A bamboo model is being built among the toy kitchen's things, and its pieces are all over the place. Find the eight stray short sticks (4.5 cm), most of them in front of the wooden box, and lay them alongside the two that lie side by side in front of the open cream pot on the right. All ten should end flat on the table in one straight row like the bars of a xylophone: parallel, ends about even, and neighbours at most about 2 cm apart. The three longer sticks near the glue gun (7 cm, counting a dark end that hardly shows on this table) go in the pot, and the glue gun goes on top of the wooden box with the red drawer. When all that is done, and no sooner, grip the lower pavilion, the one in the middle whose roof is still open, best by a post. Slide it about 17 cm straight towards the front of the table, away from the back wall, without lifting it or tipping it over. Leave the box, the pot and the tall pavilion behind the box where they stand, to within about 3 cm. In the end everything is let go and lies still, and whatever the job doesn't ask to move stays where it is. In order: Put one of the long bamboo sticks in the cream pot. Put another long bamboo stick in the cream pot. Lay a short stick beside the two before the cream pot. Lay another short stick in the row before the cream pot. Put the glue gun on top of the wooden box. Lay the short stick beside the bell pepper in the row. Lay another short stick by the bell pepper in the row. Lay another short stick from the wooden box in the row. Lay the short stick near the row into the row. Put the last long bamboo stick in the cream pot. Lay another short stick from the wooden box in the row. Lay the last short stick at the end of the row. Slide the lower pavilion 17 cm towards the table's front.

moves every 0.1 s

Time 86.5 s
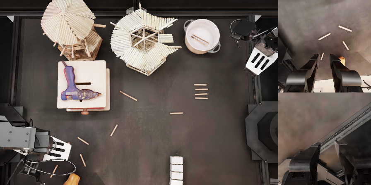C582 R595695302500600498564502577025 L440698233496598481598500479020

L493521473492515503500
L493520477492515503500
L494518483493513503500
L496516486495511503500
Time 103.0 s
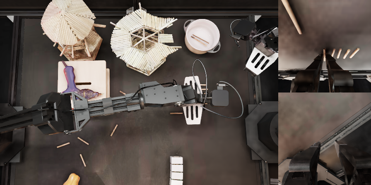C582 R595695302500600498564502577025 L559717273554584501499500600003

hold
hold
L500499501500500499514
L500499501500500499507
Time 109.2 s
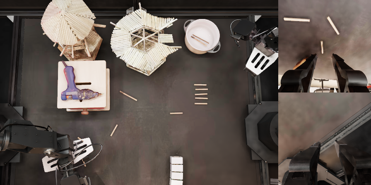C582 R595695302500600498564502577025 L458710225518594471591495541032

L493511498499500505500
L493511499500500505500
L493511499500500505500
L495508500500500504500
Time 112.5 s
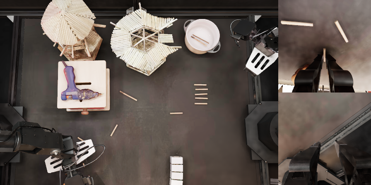C582 R595695302500600498564502577025 L457718224514594470591500542003

hold
L501494500
L501488500
L501478500
L502470500
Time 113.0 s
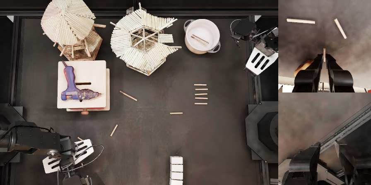C582 R595695302500600498564502577025 L456713224514594470591500542003

L503477499
L503489499
L503497499
L503498499
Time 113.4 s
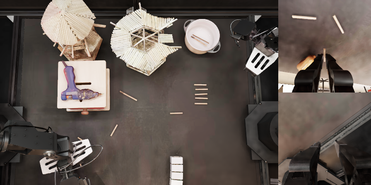C582 R595695302500600498564502577025 L456709224514594470591500542003

L504498499
L504498499
L502499499
hold
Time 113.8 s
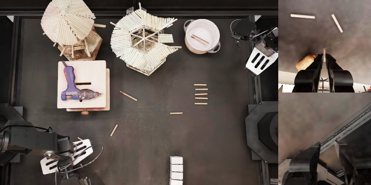C582 R595695302500600498564502577025 L457709224514594470591500542003

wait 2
L511496504
L521492508
L531493514500497500498
L536496518499495500498
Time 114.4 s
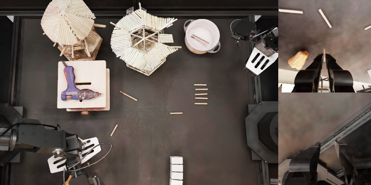C582 R595695302500600498564502577025 L465706226515594470590499543003

L536498519499495500498
L536499519499494500498
L538499518499493500498
L539499518499492500498
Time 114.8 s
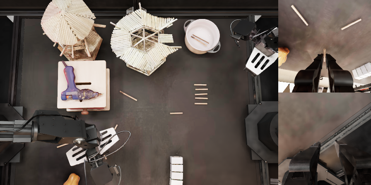C582 R595695302500600498564502577025 L478705232518594470587500550003

L526500514499494500498
L526500514499493499498
L531500516498491499498
L538499518498488499498
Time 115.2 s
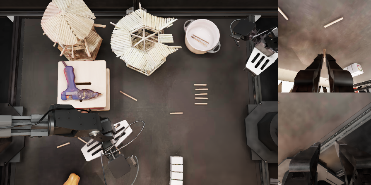C582 R595695302500600498564502577025 L488705236521593470582500557003

L526499514499491499498
L527499514499491498498
L532499516498489498498
L539499520498486498498
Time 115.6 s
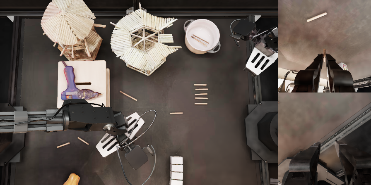C582 R595695302500600498564502577025 L499705241526592471574500567003

L527499516499490498498
L527498515499490497498
L533498516499488497498
L540497520498486497498
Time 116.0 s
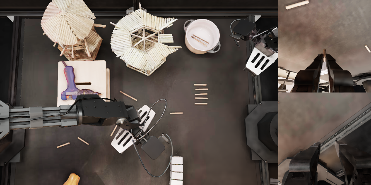C582 R595695302500600498564502577025 L509705245531591473564501577003

L528497515499491497498
L527497516500491497498
L533497517500488497498
L540497520499486496498
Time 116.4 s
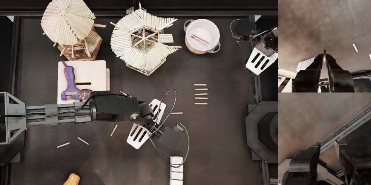C582 R595695302500600498564502577025 L519706249536590477553501585003

L528496516499490497498
L528496517500490496498
L533496519500488496498
L540496520500486496498
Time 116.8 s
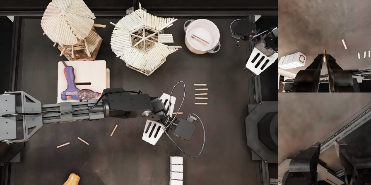C582 R595695302500600498564502577025 L530707254541589481541501591003

L528496517500491496498
L528496518500490496498
L533496519500487495498
L533495519500486495498
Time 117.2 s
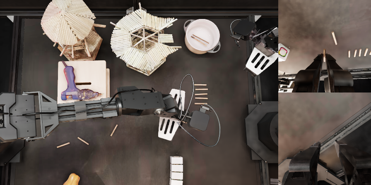C582 R595695302500600498564502577025 L540708258546588486527501596003

L532496519501486495498
L534495519501484495498
L531496517501485495498
L527496515502488495498
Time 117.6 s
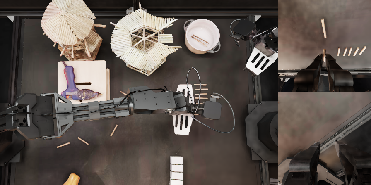C582 R595695302500600498564502577025 L550710264550586495508501600003

L523495512502491495498
L520495509502493495498
L514492504502496496498
L512493503501498497498
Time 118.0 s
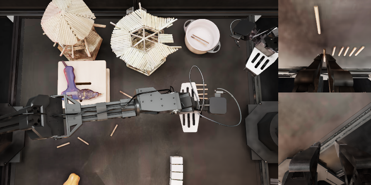C582 R595695302500600498564502577025 L555713267552585500499501600003

L511492503501499497498
L511493503501499497498
L508491503
L507492503502500497498
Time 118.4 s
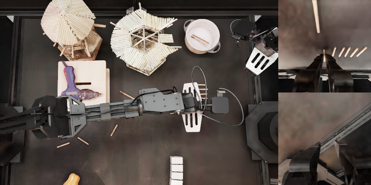C582 R595695302500600498564502577025 L557714267552585501498501600003

L507493503502500497498
L508495503
L508494503
L506491502
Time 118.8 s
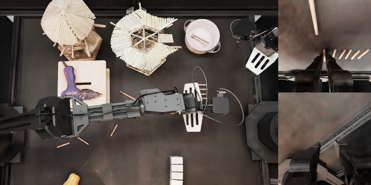C582 R595695302500600498564502577025 L558717268552585501498500600003

L504488502
L504488502
L504487502
L504488502
L503488502
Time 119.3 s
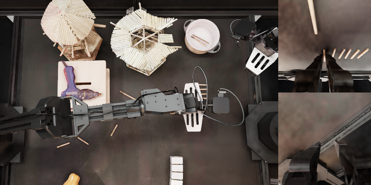C582 R595695302500600498564502577025 L559716268553585501498500600003

L503489502
L503490501
L502491501
L502491501
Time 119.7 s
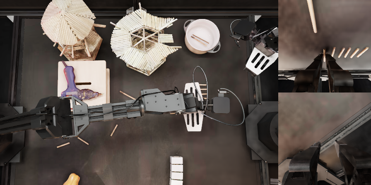C582 R595695302500600498564502577025 L559716268553585502498499600003

L501493501
L501495501
L500497500
hold
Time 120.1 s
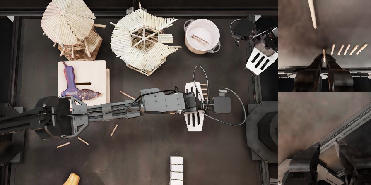C582 R595695302500600498564502577025 L559714268554584502498499600003

hold
L498504501
L497508502499501502498
L497510502
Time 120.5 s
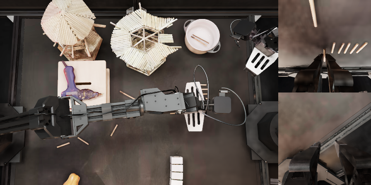C582 R595695302500600498564502577025 L559714268555584501498499600003

L498512502
L499513503
L498516503
L498517504
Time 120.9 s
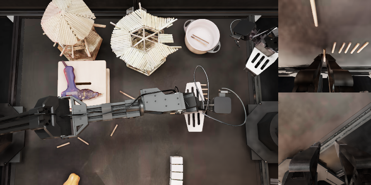C582 R595695302500600498564502577025 L560713268555583501499500600003

L497519504
L496520504
L495520502
L495519502
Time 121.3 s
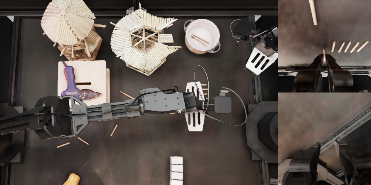C582 R595695302500600498564502577025 L560713268556583501499500600003

L495520502500500503498
L495520502500500503498
L495517502
L497512501
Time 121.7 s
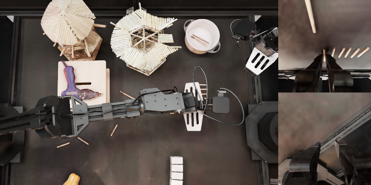C582 R595695302500600498564502577025 L559716268555584501499500600003

L499506501
L499505501
L500500500
hold
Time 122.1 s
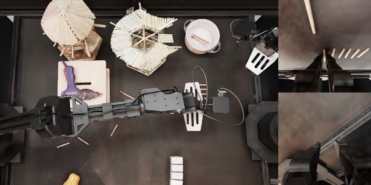C582 R595695302500600498564502577025 L559717268554584501499500600003

hold
hold
hold
L500500500500500499514
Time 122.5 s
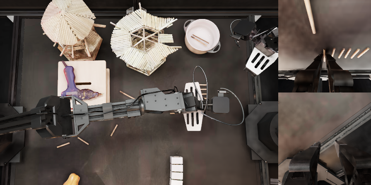C582 R595695302500600498564502577025 L559717268554584501499500600005

L500501500500500499507
hold
L500497500
L500497500
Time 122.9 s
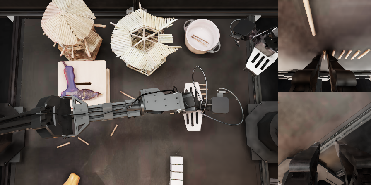C582 R595695302500600498564502577025 L559718268554584501499500600009

L500497500
L500497500
L499488500
L500478500
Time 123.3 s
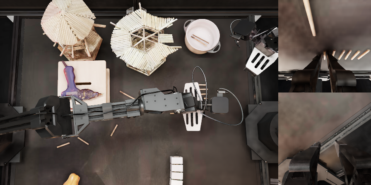C582 R595695302500600498564502577025 L558718268553585501499500600009

L495463499
L492448498
L481452494500499497523
L470468490500498498523
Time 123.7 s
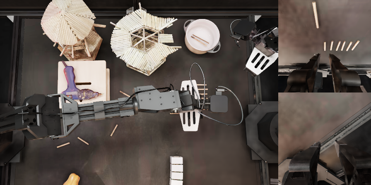C582 R595695302500600498564502577025 L553707268552585501499499600024

L465480488500498499514
L477486488
L476489486
L471490485
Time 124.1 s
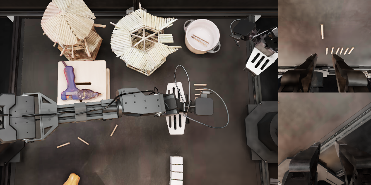C582 R595695302500600498564502577025 L541705265551586502497499600032

L465489484500499498500
L478490488
L477493487500499499500
L470496486500498500500
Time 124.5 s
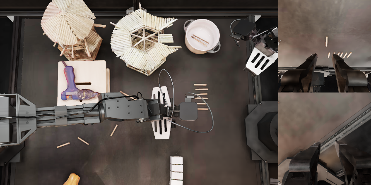C582 R595695302500600498564502577025 L531704262551586503495499600032

L464494484500498500500
L477495487
L476497488500499500500
L470499488499498501500
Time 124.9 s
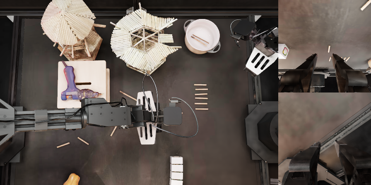C582 R595695302500600498564502577025 L520703259550586504493499600032

L464499486499497501500
L476498488
L475500488500499501500
L470501488500498502500
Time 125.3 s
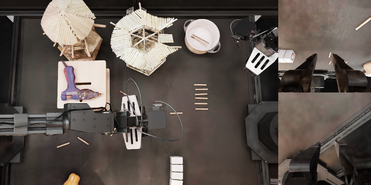C582 R595695302500600498564502577025 L509703256548587505490500599032

L463502486500498502500
L476501489
L475502488500499501500
L469504488500497502500
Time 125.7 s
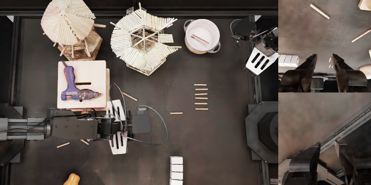C582 R595695302500600498564502577025 L498703253547588507486500599032

L463504486500497502500
L475504489
L474504490500499502500
L468506489500498503500
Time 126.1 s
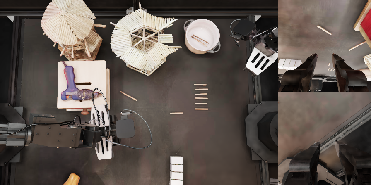C582 R595695302500600498564502577025 L487702250545589508483500599032

L462506486500498503500
L474506490
L473507490500499503500
L467508490500498504500
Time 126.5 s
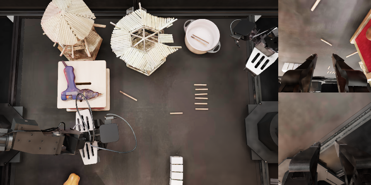C582 R595695302500600498564502577025 L477703247544590509480500598032

L461509488500497504500
L473508490500499504500
L472508491500499504500
L466510490500498504500
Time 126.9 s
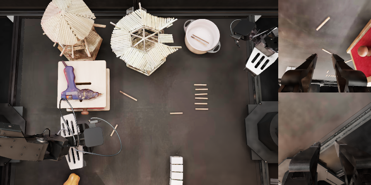C582 R595695302500600498564502577025 L466703243542590510477500597032

L460510488500498504500
L472509491501499504500
L472510492501499504500
L467511491501498505500
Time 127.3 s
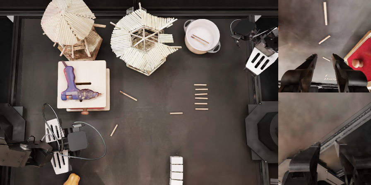C582 R595695302500600498564502577025 L455704240540591510474501596032

L467511491501498505500
L467511491501498505500
L466512492501497505500
L468512493501498505500
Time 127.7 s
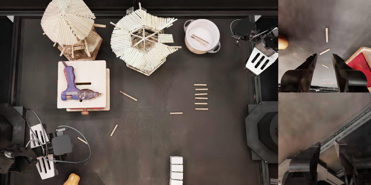C582 R595695302500600498564502577025 L444706236537592510470501595032

L471513494501498506500
L476513496501498505500
L479512496501498505500
L486510498502500504500
